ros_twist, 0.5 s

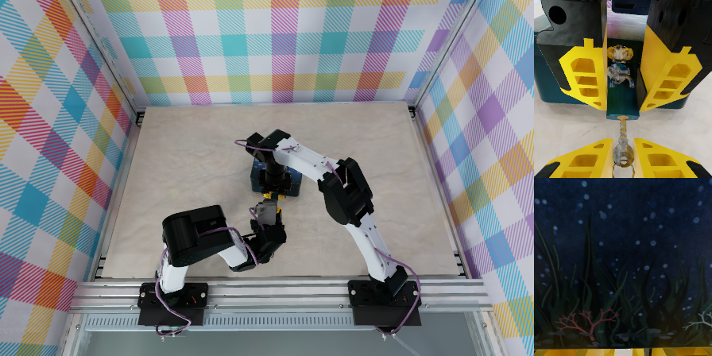R 302 4 63, -14 1 -99, -13 -99 1, 24. L 258 11 54, 93 -20 -30, -17 -98 12, 13. Camera -165 9 966, 51 2 -86, -1 -100 -3

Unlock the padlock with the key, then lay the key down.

right_twist: {linear: {x: 0.000, y: 0.000, z: 0.000}, angular: {x: 0.00, y: 0.00, z: 0.00}}
right_gripper: {position: 0.008}
left_twist: {linear: {x: 0.008, y: -0.001, z: 0.000}, angular: {x: 0.00, y: 0.00, z: 0.00}}
left_gripper: {position: 0.000}
